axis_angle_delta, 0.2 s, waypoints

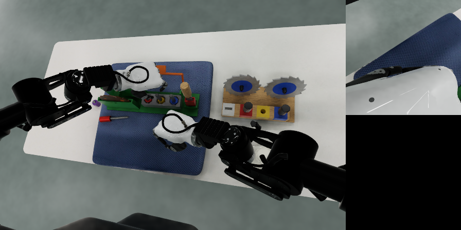R 273 18 162, -48 44 -76, 57 81 11, 0, tips -37 136 215, -32 151 203, -40 120 159, -60 125 150, -80 130 142. L 437 75 144, -20 -17 -97, 65 -76 0, 27, tips 36 123 223, 32 167 208, 41 123 159, 61 128 151, 82 135 145. Camera 228 -136 745, 22 23 -95, 14 -97 -20

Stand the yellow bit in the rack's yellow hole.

right position: 0.1 0.1 0.0; rotation: 0.21 -0.08 -0.98 0.8; thumb: 0.0 0.0 0.0; index: 0.0 0.1 0.0
left position: -0.2 -0.1 -0.7; gripper: 3.3; thumb: 0.0 0.0 0.0; index: 0.0 -0.1 0.0
